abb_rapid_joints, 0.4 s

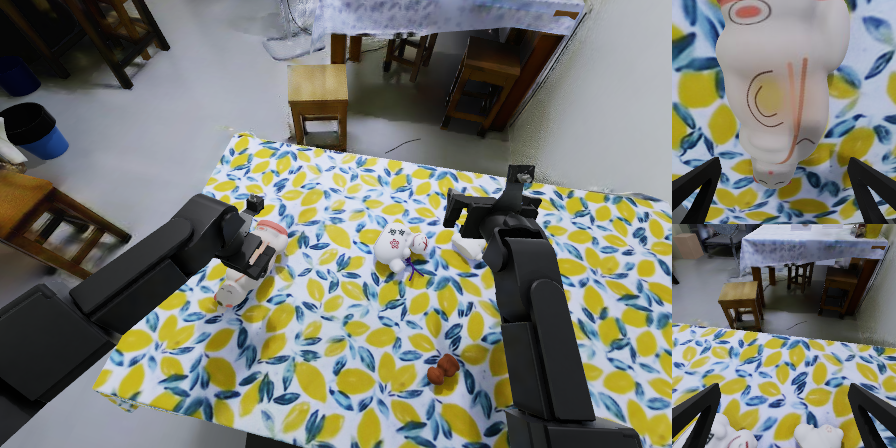R joints 5 4 -2 -105 -6 -1 32, 552 -235 200, 93 -2 -37, -3 -100 -3, 99. L joints 18 -34 -44 95 39 15 -86, 461 217 88, -1 0 -100, -40 -92 1, 99. Torso joints 20. Base. Camera 219 24 646, 52 1 -86, 1 -100 0
T_ROB_R: MoveAbsJ [4.8,4.2,-2.0,-104.8,-5.7,-1.1,31.8], vmax, fine, tool0;
T_ROB_R: g_MoveTo 99.4;
T_ROB_L: MoveAbsJ [18.5,-33.9,-44.0,94.6,38.7,15.0,-86.0], vmax, fine, tool0;
T_ROB_L: g_MoveTo 99.2;
Set_torso [20.0];
Set_base [0.0,0.0,0.0];

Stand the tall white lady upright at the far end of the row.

T_ROB_L: MoveAbsJ [18.5,-33.9,-44.0,92.4,38.5,14.2,-83.5], vmax, fine, tool0;
Set_base [-0.3,-0.2,0.0];
